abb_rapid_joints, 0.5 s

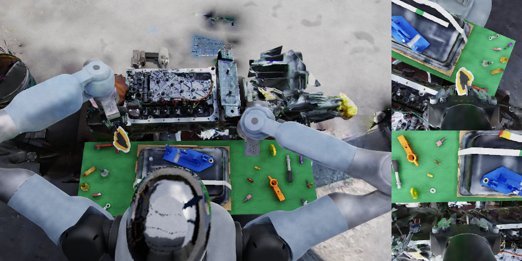R joints -116 -31 85 126 -16 26 -61, 395 -176 689, 26 8 -96, -9 99 6, 25. L joints 110 36 -76 -107 -18 -22 76, 388 255 693, -11 -2 -99, -44 90 3, 25. Camera -28 -38 1726, 38 1 -92, 6 -100 1
T_ROB_R: MoveAbsJ [-115.7,-31.2,85.4,126.5,-15.7,25.5,-60.7], vmax, fine, tool0;
T_ROB_R: g_MoveTo 25.1;
T_ROB_L: MoveAbsJ [110.0,36.3,-75.6,-106.6,-17.5,-22.0,75.8], vmax, fine, tool0;
T_ROB_L: g_MoveTo 25.3;

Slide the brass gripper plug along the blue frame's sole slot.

T_ROB_R: MoveAbsJ [-116.0,-39.4,88.4,130.7,-20.5,27.2,-59.0], vmax, fine, tool0;
T_ROB_R: g_MoveTo 23.5;
T_ROB_L: MoveAbsJ [109.0,45.7,-64.6,-98.6,-30.9,-12.9,81.3], vmax, fine, tool0;
T_ROB_L: g_MoveTo 24.1;
